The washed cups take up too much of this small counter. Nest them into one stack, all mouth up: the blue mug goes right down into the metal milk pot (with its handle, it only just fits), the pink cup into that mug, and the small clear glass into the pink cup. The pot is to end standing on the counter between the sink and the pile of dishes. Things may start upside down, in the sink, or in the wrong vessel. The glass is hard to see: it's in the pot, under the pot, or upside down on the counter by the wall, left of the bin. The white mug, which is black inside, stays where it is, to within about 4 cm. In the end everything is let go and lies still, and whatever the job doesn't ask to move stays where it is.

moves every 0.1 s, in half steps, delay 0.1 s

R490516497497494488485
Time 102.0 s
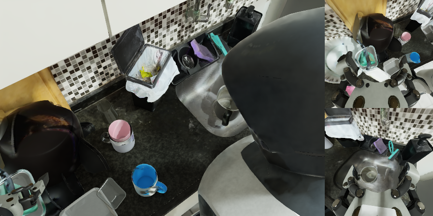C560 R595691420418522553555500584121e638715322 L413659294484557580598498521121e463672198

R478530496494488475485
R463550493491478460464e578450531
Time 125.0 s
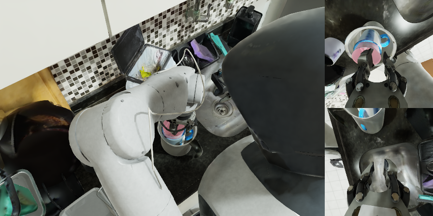C560 R550709380443579476459499591027e656650369 L513713349506600502598495483025e478602296

hold
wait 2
L500476500
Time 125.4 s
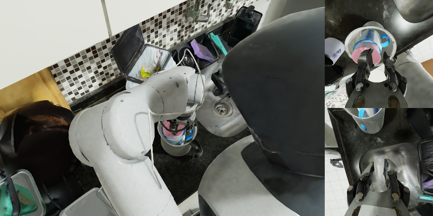C560 R550709380443579476459499591027e656650369 L513713349506600502598495483025e478602296

L500450500
L485432508505496498509
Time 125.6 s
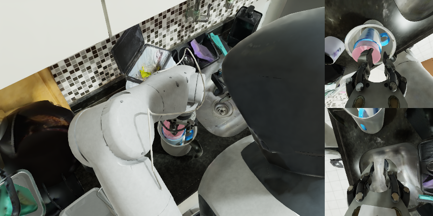C560 R550709380443579476459499591027e656650369 L513709348505600501598495483025e478600294

L470428512509492500509
L435458515519482502532
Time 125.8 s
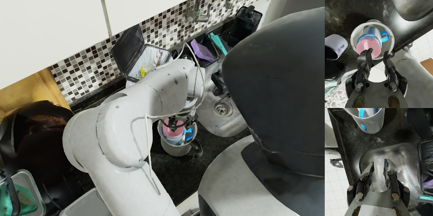C560 R550709380443579476459499591027e656650369 L510702349506600503599495486032e476597290

L408490520527476504528
L380512522527472504540
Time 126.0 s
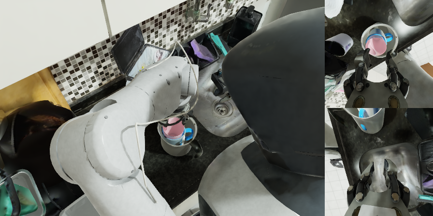C560 R550709380443579476459499591027e656650369 L502701352504599514600497494056e472596285

L373518527527470504531
L371530537527470504525
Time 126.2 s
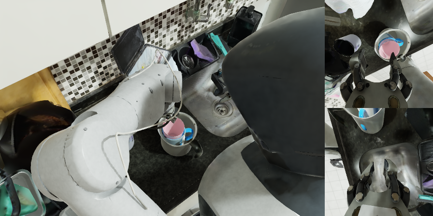C560 R550709380443579476459499591027e656650369 L489702355500597525600499504080e466597280

L373540543525472503511e440546482
L374548550522474504505e444556495
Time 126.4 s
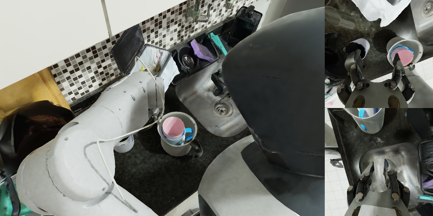C560 R550709380443579476459499591027e656650369 L477706360496594534599500513090e461601278

L377552556521476502500
L383552554519478502500
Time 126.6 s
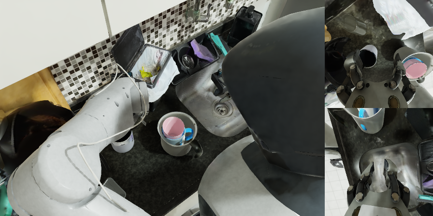C560 R550709380443579476459499591027e656650369 L462712367491590542597499523090e455608279

L385550553519478502500
L413540542514484503500
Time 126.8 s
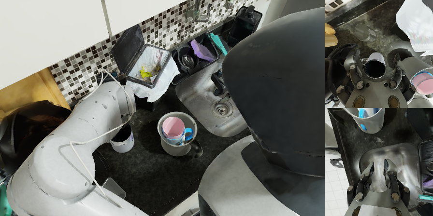C560 R550709380443579476459499591027e656650369 L453715372488588547596498528090e453611280

L432532529511488501500
L465516516506494501500
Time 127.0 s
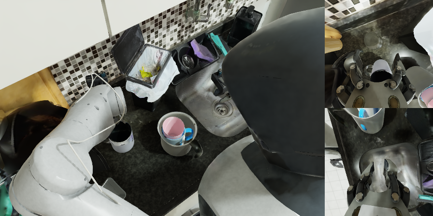C560 R550709380443579476459499591027e656650369 L447719375486586549595497532090e452615281

L483506503
L495498502
